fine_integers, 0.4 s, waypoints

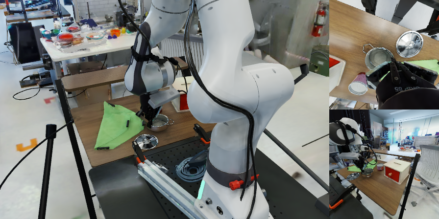R 505 28 32, 1 0 -100, -35 94 0, 3. Camera -445 389 743, 77 -35 -53, -41 -91 0
50454,2796,3192,-5571,30861,-17,342

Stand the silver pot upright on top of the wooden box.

55615,-4825,16992,-2317,31286,38,5
